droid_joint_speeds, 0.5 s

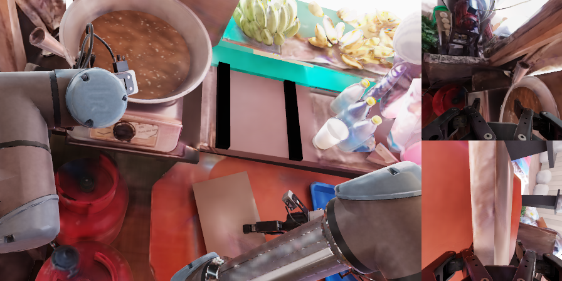R joints 38 -65 126 -104 -69 -81, 338 -364 70, -13 76 -63, -28 58 76, 69. L joints 28 -112 121 -96 -54 22, 405 161 381, 49 30 -82, 85 1 52, 66. Camera -3 -1 1065, 49 -17 -85, 19 -93 30

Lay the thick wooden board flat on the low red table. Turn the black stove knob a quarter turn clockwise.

[-0.01, 0.11, -0.05, -0.05, -0.01, -0.01, 0.20, 0.13, 0.06, -0.04, -0.07, -0.02, 0.14, 0.25]
